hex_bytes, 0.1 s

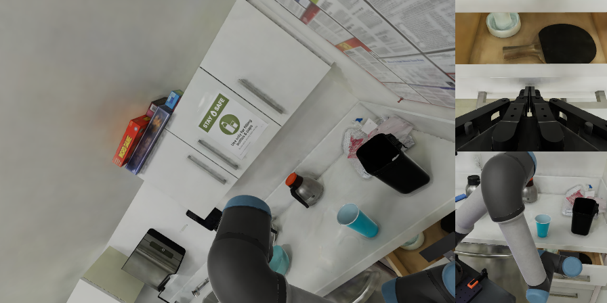R 63 753 477, 15 81 57, 97 0 -26, 1. Camera 687, -12 8 99, 58 82 0

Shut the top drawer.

8A67FD887805838800FFF
